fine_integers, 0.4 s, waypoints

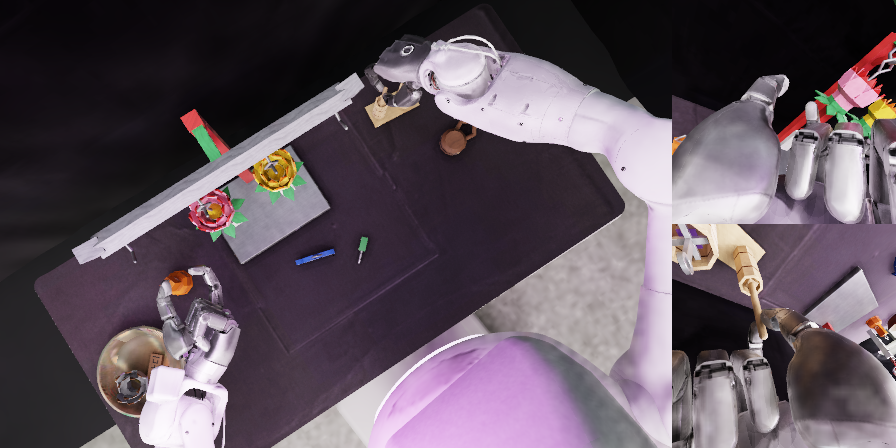R 592 -245 132, 1 17 -99, -99 14 1, 5, tips -44 -87 190, -42 -99 190, -27 -77 97, -7 -80 91, 11 -88 81. L 499 238 285, 95 -14 27, -11 -99 -10, 34, tips -50 74 194, -49 116 194, -27 77 97, -6 80 92, 12 87 83. Camera 379 24 1045, 6 -5 -100, -58 -81 0
59249,-24497,13190,-19750,22763,1801,487,-4374,-8685,18975,-4247,-9852,19038,-2705,-7725,9662,-665,-7986,9081,1106,-8781,8087,49851,23841,28511,18720,-2343,24756,3393,-4988,7358,19414,-4868,11581,19436,-2724,7707,9706,-641,8028,9232,1204,8738,8320

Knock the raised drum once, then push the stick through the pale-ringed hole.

58862,-24202,19773,-19500,22719,2339,0,-4374,-8684,18976,-4247,-9852,19037,-2711,-7734,9650,-663,-7982,9086,1104,-8783,8084,49047,20148,27048,16387,-6302,27483,3608,-4984,7392,19406,-4864,11571,19434,-2723,7707,9706,-645,8034,9224,1204,8738,8320
